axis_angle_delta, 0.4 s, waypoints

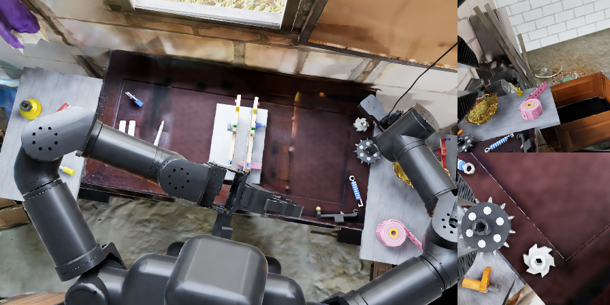R 489 -407 102, 0 1 -100, 75 -66 -1, 47. L 236 -156 342, -4 -89 -46, 28 43 -86, 25. Camera 148 -8 1376, 19 3 -98, 16 -99 0

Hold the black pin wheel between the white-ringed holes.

right position: -0.2 -0.4 -0.1; rotation: 0.44 0.24 0.86 0.6; gripper: 4.7
left position: 5.2 2.8 2.3; rotation: 0.27 -0.87 0.41 25.5; gripper: 2.3
